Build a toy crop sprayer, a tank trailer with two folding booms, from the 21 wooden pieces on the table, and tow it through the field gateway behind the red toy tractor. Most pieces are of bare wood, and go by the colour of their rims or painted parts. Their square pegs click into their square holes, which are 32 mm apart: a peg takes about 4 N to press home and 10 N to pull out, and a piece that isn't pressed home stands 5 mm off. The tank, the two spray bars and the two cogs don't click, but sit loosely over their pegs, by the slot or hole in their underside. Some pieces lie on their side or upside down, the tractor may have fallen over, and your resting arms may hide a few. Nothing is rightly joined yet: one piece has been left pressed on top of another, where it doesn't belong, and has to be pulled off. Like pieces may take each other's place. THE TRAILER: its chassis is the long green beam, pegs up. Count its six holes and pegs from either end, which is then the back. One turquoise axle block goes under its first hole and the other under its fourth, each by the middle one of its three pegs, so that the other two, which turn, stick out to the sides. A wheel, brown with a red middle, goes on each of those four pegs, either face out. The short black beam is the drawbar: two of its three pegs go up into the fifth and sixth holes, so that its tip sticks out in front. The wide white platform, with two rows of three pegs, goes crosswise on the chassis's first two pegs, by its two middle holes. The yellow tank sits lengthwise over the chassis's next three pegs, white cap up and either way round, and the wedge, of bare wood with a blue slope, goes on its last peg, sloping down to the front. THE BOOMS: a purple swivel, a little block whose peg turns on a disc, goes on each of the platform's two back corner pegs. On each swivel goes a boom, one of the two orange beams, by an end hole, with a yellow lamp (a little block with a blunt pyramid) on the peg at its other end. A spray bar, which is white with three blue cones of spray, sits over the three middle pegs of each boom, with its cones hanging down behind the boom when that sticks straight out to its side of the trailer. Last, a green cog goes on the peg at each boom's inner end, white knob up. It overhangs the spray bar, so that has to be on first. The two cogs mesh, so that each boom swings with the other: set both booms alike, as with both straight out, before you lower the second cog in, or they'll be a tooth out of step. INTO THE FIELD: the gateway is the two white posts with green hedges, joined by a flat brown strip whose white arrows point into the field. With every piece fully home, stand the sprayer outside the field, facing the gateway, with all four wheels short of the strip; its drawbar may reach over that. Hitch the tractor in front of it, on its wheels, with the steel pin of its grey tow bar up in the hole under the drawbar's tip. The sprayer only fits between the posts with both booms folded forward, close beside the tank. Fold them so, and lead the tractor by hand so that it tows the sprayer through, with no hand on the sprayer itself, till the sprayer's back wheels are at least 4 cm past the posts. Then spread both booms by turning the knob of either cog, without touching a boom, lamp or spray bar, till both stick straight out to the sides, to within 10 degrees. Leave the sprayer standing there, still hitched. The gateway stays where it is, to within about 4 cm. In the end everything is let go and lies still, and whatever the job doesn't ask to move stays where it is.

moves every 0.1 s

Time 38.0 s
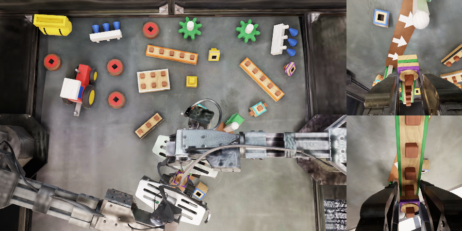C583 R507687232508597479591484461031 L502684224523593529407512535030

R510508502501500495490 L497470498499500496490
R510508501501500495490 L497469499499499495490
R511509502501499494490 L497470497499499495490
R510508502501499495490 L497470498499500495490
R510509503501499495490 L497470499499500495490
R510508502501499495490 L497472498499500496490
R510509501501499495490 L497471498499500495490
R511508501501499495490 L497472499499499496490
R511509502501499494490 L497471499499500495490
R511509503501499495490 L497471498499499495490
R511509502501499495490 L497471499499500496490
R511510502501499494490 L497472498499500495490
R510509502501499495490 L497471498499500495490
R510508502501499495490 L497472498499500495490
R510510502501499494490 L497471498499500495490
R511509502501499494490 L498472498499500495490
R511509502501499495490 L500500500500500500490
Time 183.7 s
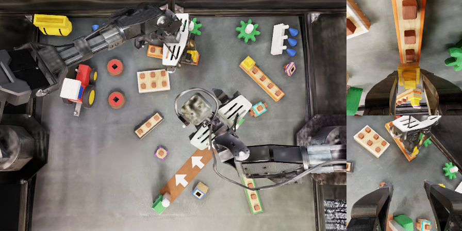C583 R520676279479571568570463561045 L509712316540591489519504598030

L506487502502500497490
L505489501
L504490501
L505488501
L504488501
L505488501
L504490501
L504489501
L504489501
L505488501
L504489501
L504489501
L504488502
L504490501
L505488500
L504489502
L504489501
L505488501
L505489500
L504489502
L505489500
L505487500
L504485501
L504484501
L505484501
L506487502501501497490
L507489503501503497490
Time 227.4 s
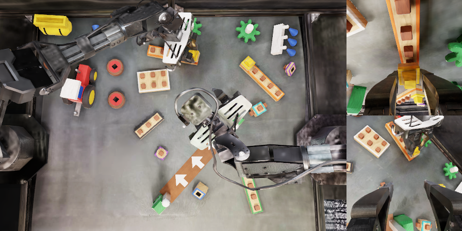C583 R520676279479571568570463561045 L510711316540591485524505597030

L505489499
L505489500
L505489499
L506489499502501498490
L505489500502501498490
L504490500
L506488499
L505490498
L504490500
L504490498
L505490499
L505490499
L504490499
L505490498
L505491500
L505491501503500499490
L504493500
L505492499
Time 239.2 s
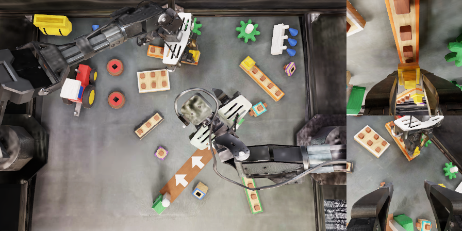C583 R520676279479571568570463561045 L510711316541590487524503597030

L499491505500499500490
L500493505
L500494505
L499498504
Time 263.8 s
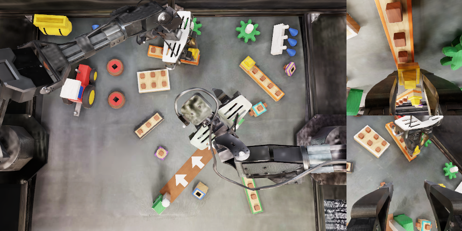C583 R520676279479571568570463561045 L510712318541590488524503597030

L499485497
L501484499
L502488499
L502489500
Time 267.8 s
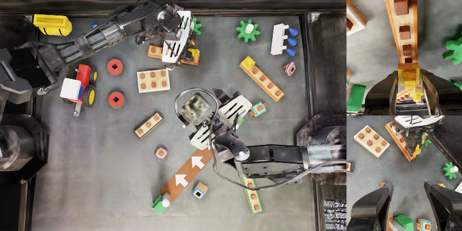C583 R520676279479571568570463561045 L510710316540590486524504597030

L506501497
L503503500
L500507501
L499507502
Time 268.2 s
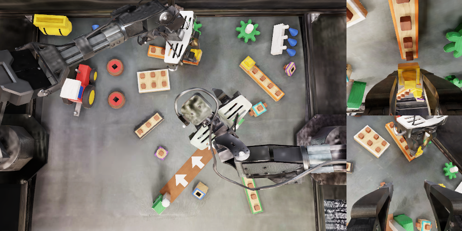C583 R520676279479571568570463561045 L511708315541590487524503597030

L499507501
L500507501
L499508502
L499508501
L498509501
L499508501
L498508501
L499507501
L499509500
L499507501
L499508501
L498507503
L499508500
L498508502
L499508501
L498508501
L497511502
L495513503
L494515502498500502490
L494515502498500502490
L494517502498500502490
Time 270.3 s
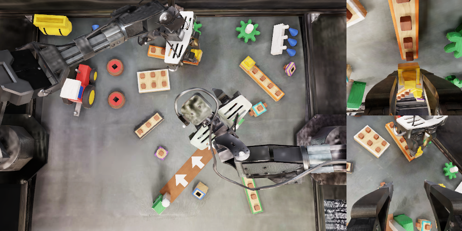C583 R520676279479571568570463561045 L512708315541590487524503597030

L493518504498499502490
L492518503498499503490
L493515504
L493515503
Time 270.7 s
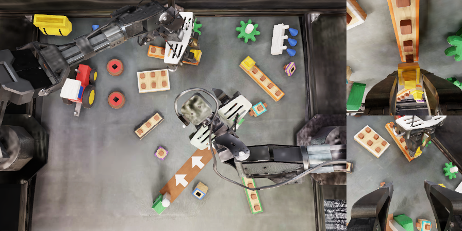C583 R520676279479571568570463561045 L511709315541590486524504597030

L494514503
L495512502
L494514503
L494513504
L495513502
L495512503
L495512503
L495509503
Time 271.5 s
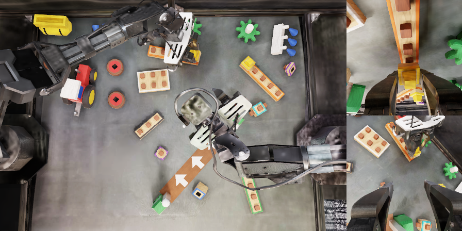C583 R520676279479571568570463561045 L511710316541590486524504597030

L496508502
L496508502
L496508502
L496508502
L496508501
L496508501
L496508502
L496507502
L496506501
L497507501
L496507502
L497504504500500500490
L497502504502501499490
L497502504
L497501502
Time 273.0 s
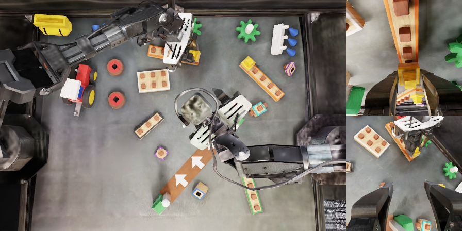C583 R520676279479571568570463561045 L510712316541590487524504597030

L497499502
L498498501
L498499502
L498499501
L498498502
L498498501
L498499501
L498499501
L498498501
L498499501
hold
L497500501
L498499500
L498499502
L498499502
L498498501
L498499501
L498498502
L498497503
L498498501
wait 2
L499499503
L500502501
L501505500
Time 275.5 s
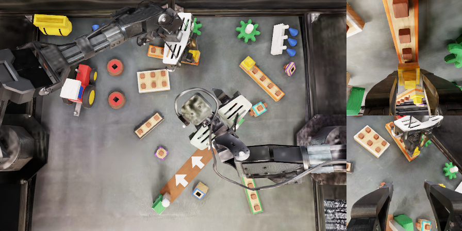C583 R520676279479571568570463561045 L510712316541590487524503597030

L501508499
L501509499
L501510497
L500508498
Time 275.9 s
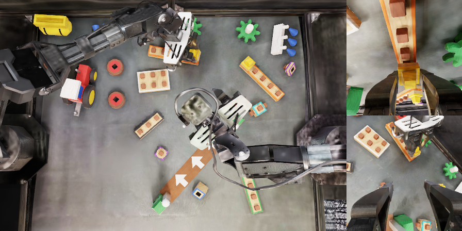C583 R520676279479571568570463561045 L511712317542590488524502597030

L500508498
L499509498
L494517498499502504490
L489526499500502507490
L486533500501503508490
L484539500501503510490
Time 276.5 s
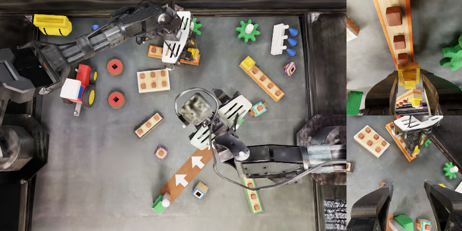C583 R520676279479571568570463561045 L509713318540591489525501597030

L487535497500503508490
L490532495499502507490
L489533495498502507490
L489533495498502507490
L489533495498502507490
L498516494498501503490
L509499493497499497490
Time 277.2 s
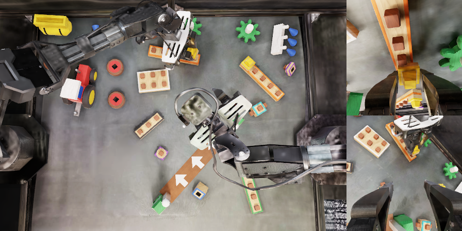C583 R520676279479571568570463561045 L509713318540591490525500597030

L507503493497500498490
L504503494
L503505496
L502506497
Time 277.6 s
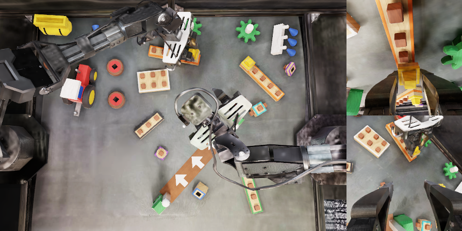C583 R520676279479571568570463561045 L510712317541590488524502597030

L501506498
L501507497
L502506496
L502506497
L502505498
L501506497
L501505497
L501507497
L503505497
L501506498
L502506497
L500499498499500501490
L498492499499500501490
L498492498
L501490501
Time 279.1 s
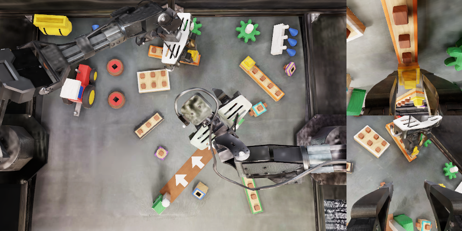C583 R520676279479571568570463561045 L509712316540591486525504597030

L502490501
L503492501
L503492502
L503493501
L504493501
L503493502
L503494502
L503494502
L503494502
L502493503
L503493502
L503493502
L503493503
L503493501
L503494502
L503492502
L502494501
L504492501
L503492502
L503494502
L503494502
L503494502
L503494502
L502490502
L503486501
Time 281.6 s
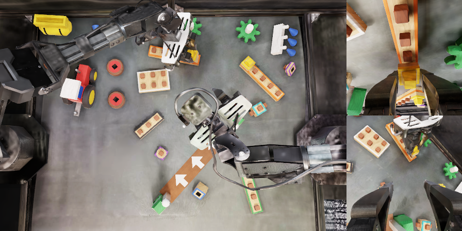C583 R520676279479571568570463561045 L509711316540591486525504597030

L503487502
L503490502
L505493501
L507495499
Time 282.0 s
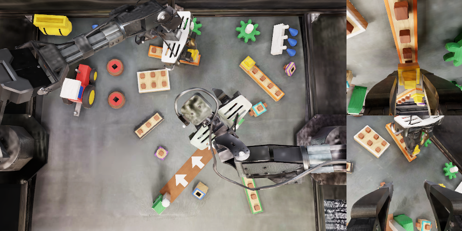C583 R520676279479571568570463561045 L509710316540591486525504597030

L509496496
L509500496
L509500495
L507503495
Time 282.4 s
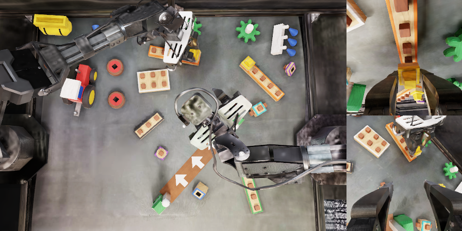C583 R520676279479571568570463561045 L511709316541590487524503597030

L504502498
L503503500
L503504499
L504503499
L503503500
L503504498
L503504498
L503504498
L502504499
L502503500
L502502500
L501504499
L501505498
L501504499
L502503499
L501503499
L502503499
L502503499
L502502500
L502503498
L501503499
L501504499
L501504499
L502503499
L502502500
L501503499
L502502498
L501505498
L501502499
L501503499
L502503499
L500503500
L501504498
L501506498500500502490
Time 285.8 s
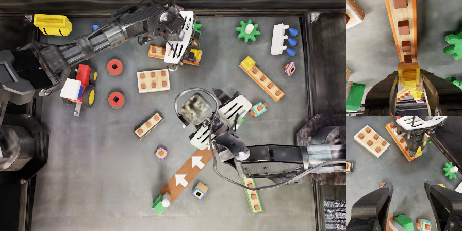C583 R520676279479571568570463561045 L511709316541590487524503597030

L500507498
L501507498
L501506498
L501505498
L501506498
L501505498
L501504499
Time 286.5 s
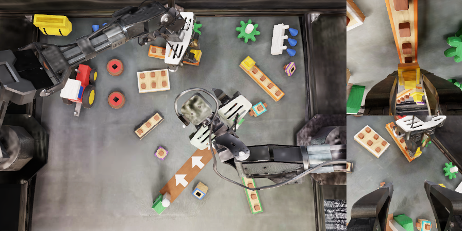C583 R520676279479571568570463561045 L511710316540591487524503597030

L501505499
L501503499
hold
hold
L501501498
L501502498
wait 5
L501497500
L501495502
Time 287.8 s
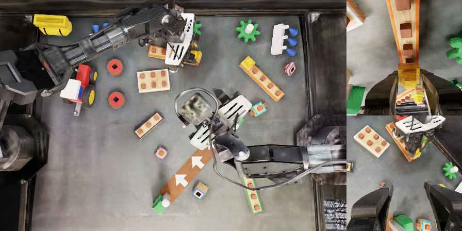C583 R520676279479571568570463561045 L512711315540591487524503597030

L501495501
hold
L499499502499500499490
L498500503
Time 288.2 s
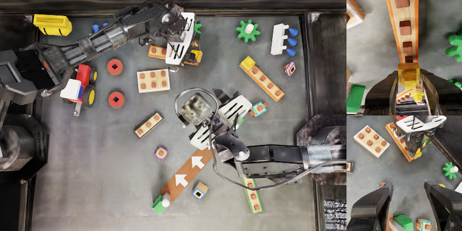C583 R520676279479571568570463561045 L512710315540591487524503597030

L497501505
L497501503
L497500504
L498499504
L497500504
L497500504
L498500504
L497500505
L498500504
L498500504
L498500503
L497500504
L497500505
L497499504
L497500505
L497501504
L498500504
L498500504
L497500505
L497500504
L498500504
L497499505
L497499504
L498500503
L497499504
L497500504
L497500504
L498500504
L497499505
L495502505
L494503504499500501490
L492505505
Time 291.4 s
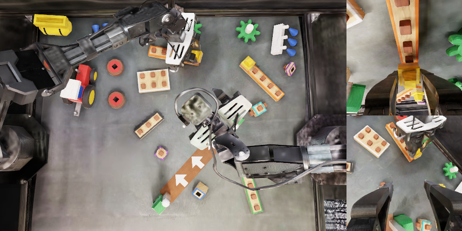C583 R520676279479571568570463561045 L512710315540591486525504597030

L492507504
L493506504
L495504502
L495503503
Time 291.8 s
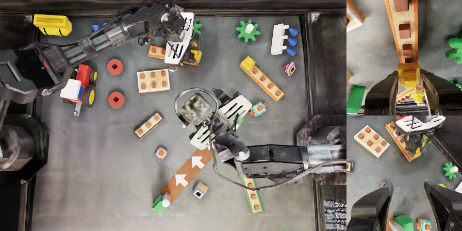C583 R520676279479571568570463561045 L511711315540591486525504597030

L495504503
L496503503
L497502502
hold
